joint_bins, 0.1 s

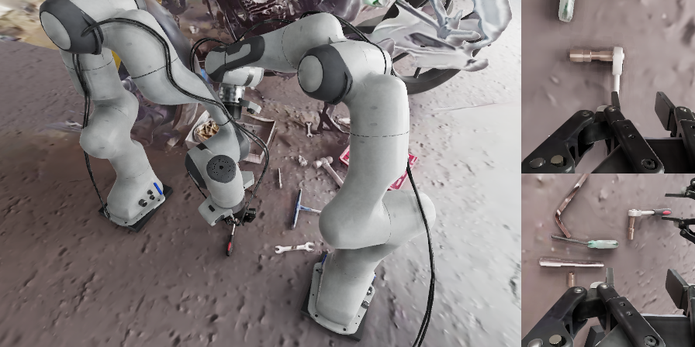R joints 38 30 24 -98 13 97 -55, 189 114 180, -60 -21 -77, -72 -28 63, 55. L joints -65 5 -26 -153 27 150 43, 13 -12 66, 20 5 -98, 35 -94 2, 40. Camera -437 -309 898, 61 29 -74, 43 -90 1

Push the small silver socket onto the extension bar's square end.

128 128 128 128 128 128 128 161 128 128 128 128 129 129 128 117
